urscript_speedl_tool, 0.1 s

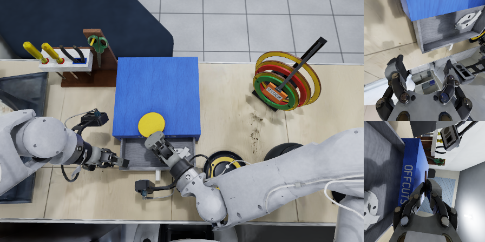R -86 609 125, -66 21 72, -14 -98 15, 5. L -203 638 57, 34 94 -11, 94 -34 -7, 92. Camera 753, 0 96 28, 100 0 0

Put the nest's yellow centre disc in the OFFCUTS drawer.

speedl(in_tool([-0.006, -0.011, 0.005, 0.00, 0.00, 0.00]), a=5) # right
rq_move(255) # right
speedl(in_tool([0.000, 0.000, 0.000, 0.00, 0.00, 0.00]), a=5) # left
rq_move(59) # left
